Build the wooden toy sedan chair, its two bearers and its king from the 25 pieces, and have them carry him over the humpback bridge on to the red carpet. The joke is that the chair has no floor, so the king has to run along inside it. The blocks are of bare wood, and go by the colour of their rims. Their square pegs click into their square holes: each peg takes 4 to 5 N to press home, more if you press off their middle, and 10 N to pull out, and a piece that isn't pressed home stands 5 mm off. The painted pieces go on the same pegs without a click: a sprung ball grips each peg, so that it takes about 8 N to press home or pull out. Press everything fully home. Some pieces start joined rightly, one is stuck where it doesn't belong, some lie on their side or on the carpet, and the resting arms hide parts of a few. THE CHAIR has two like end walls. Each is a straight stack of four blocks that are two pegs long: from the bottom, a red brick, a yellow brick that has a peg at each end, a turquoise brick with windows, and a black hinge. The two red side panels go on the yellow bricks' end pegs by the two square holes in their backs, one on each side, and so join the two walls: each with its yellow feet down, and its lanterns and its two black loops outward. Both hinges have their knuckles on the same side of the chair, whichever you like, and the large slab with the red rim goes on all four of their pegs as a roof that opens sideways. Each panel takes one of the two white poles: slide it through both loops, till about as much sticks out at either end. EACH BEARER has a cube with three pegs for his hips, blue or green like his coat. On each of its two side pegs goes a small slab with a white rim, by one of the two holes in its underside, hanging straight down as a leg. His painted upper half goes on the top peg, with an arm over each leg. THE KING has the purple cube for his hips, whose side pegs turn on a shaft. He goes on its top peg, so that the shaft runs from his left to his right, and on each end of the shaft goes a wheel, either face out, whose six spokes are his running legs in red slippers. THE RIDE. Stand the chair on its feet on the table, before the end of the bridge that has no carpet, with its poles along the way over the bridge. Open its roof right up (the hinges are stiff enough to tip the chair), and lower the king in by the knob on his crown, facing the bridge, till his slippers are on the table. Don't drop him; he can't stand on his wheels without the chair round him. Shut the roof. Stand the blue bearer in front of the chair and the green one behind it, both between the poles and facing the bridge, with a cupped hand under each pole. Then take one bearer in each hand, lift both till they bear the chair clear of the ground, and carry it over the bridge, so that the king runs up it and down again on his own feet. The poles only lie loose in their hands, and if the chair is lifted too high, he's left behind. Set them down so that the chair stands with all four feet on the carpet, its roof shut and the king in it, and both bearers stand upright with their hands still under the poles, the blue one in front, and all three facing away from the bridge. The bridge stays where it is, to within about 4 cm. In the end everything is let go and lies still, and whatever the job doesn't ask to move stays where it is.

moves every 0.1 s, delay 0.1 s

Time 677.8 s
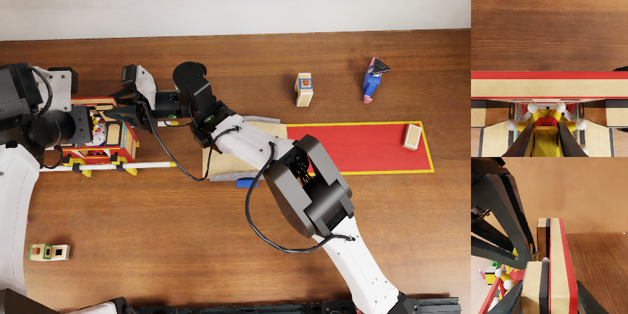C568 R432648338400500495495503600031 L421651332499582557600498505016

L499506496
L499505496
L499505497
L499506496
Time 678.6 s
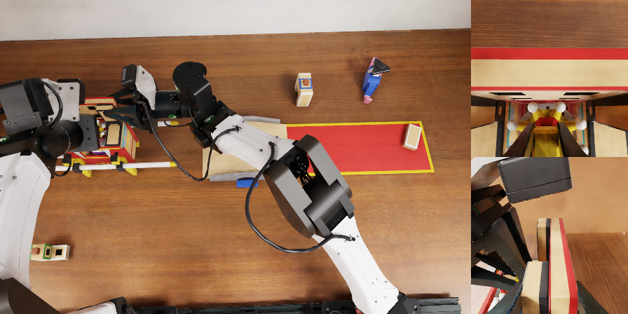C568 R432648338400500495495503600031 L421658331499582557600498505016

L499504498
L499503497
L498503498
L499502498
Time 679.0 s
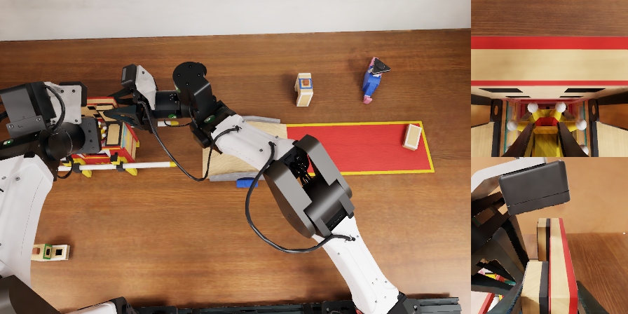C568 R432648338400500495495503600031 L421660331499582558600498505016

L499501498
L499501497
L498500497
L499500498
L499500498
L499500498
L499500498
L499500498
L499500498
L498499498
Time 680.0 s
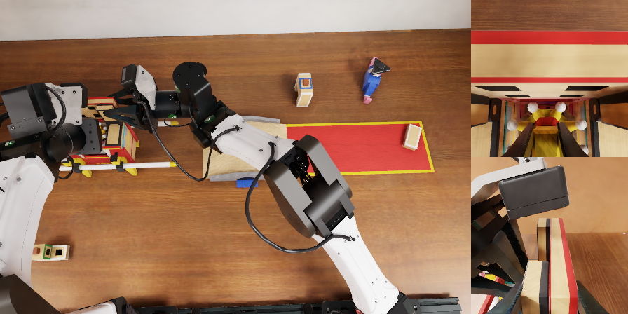C568 R432648338400500495495503600031 L421661331499582558600498505016

L498499498
L499498499
L499498499
L499497499
L499497499
L499499499
L499501499
L499502499
L498501500
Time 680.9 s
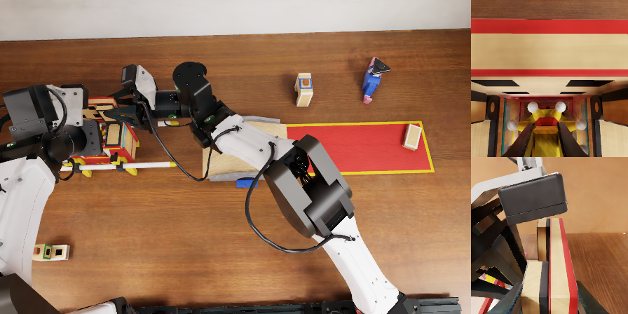C568 R432648338400500495495503600031 L421662330499582557600498505016

hold
hold
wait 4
L500500499500500501514
L500500499500500501512
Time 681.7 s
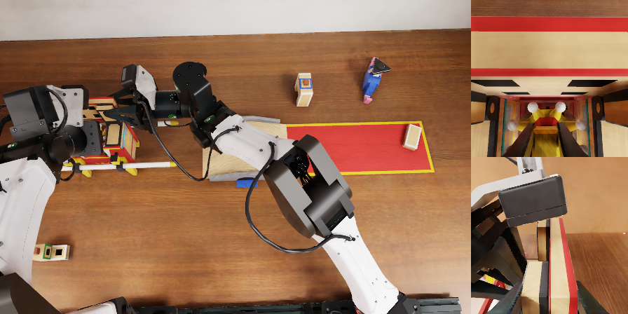C568 R432648338400500495495503600031 L421662331498582558600499505016

L500499499500500500509
hold
hold
hold
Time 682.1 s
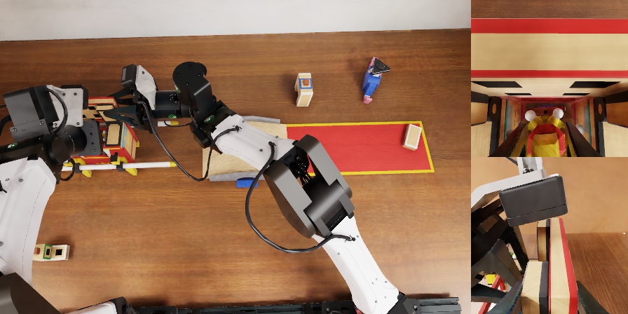C568 R432648338400500495495503600031 L421662331498581558600499505026

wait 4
L501496496
L501492494
L501485490
L501480489
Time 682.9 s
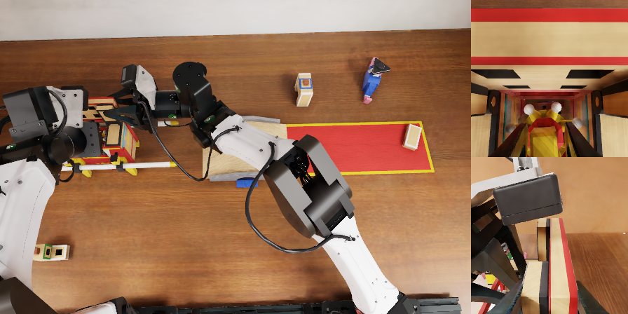C568 R432648338400500495495503600031 L421661329498582557600499505026

L500476489
L498474490503500500500
L497473492504500500500
L497472495504500500500
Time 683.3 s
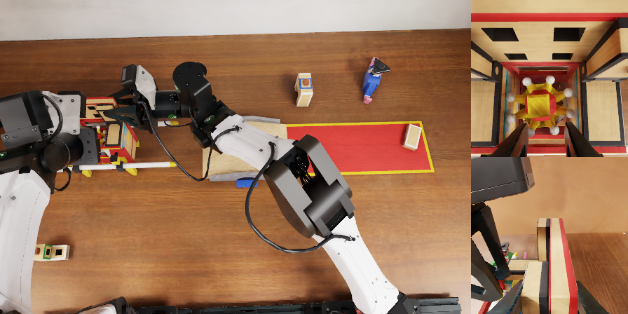C568 R432648338400500495495503600031 L422657323498583555600499505026

L497476500504500500500
L497480505505500501500
L497485506504500500500
L497487506504500500500
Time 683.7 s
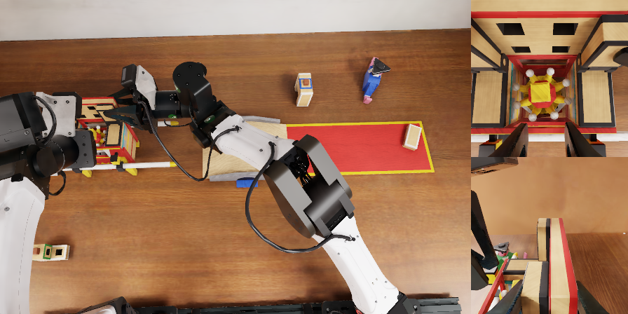C568 R432648338400500495495503600031 L422654321498583556600499504026

L497487506504500500500
L497487506504500500500
L497487506504500500500
L497487506504500500500
L497488505503500500500
L498492503
L499496502
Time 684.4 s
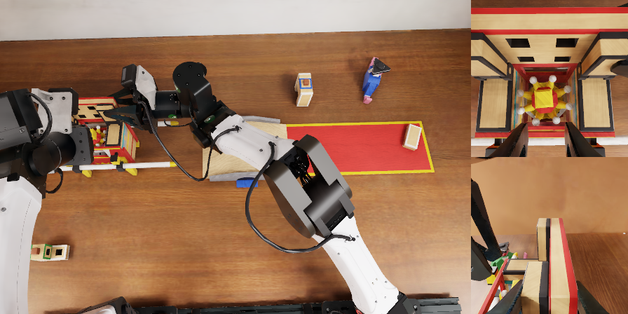C568 R432648338400500495495503600031 L422651322498582558600499504026

hold
hold
L501488492
L502477483
L514471468503499501500
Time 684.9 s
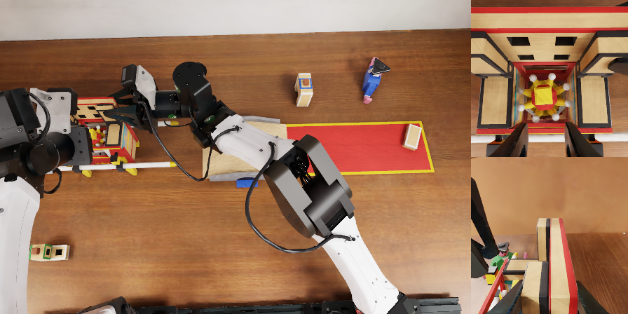C568 R432648338400500495495503600031 L422650320499583556600499504026

L525469458506500502500
L534489452505499501500
L538516450502499500500
L531536457498497499500
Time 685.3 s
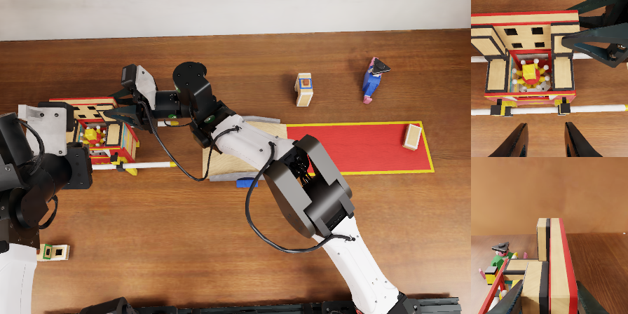C568 R432648338400500495495503600031 L430637307498575566600501502026

L523541464497495499500
L513536474497494499500
L506532482498494499500
L502525490498495499500
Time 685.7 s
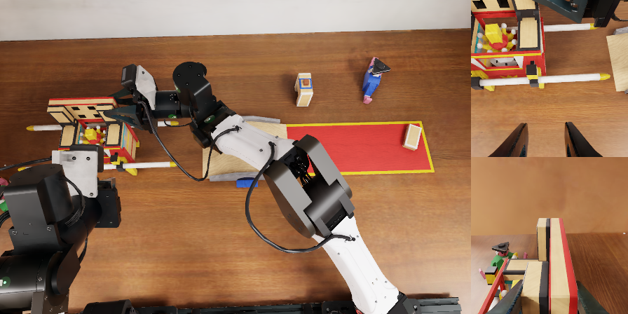C568 R432648338400500495495503600031 L440644296500574568600500501026

L501522493497496500500
L500518497496497500500
L499516498496497500500
L499515498496497500500
